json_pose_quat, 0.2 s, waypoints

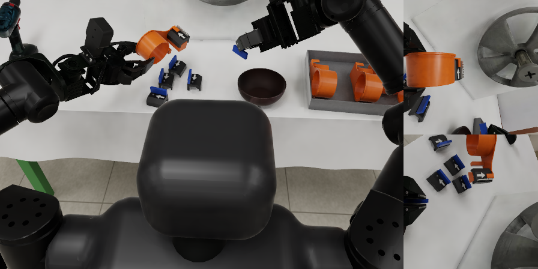R 579 -78 162, 51 56 -65, 67 -74 -11, 5. L 571 178 130, 77 -60 -21, -63 -71 -32, 47. Camera -216 -22 685, 68 5 -74, 5 -100 -2
{"right": {"position": [0.579, -0.078, 0.162], "rotation": [0.196, -0.856, -0.306, -0.367], "gripper": 0.005}, "left": {"position": [0.571, 0.178, 0.130], "rotation": [0.104, 0.683, -0.369, 0.622], "gripper": 0.047}}

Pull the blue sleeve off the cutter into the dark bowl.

{"right": {"position": [0.571, -0.102, 0.131], "rotation": [0.200, -0.878, -0.315, -0.299], "gripper": 0.000}, "left": {"position": [0.580, 0.210, 0.127], "rotation": [0.090, 0.698, -0.334, 0.627], "gripper": 0.001}}
